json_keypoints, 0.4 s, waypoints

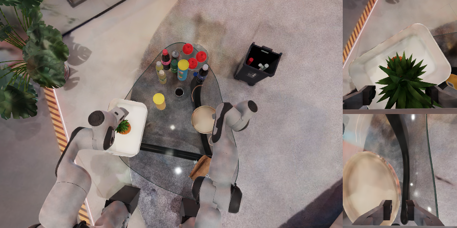R 730 -309 43, -12 32 -94, 31 -89 -34, 22. L 543 312 205, 1 0 -100, 86 -51 0, 78. Camera 499 -32 1234, 16 5 -99, 19 -98 -2
{"right": {"points": [745.1, -346.4, 155.9, 723.7, -290.1, 50.1, 736.6, -326.9, 36.0]}, "left": {"points": [541.8, 311.7, 324.7, 584.7, 286.9, 205.0, 500.3, 336.8, 204.5]}}

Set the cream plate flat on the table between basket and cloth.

{"right": {"points": [743.1, -341.3, 135.9, 722.2, -284.3, 30.2, 735.4, -321.9, 15.8]}, "left": {"points": [529.2, 319.0, 393.6, 571.8, 294.2, 273.8, 487.4, 344.0, 273.5]}}
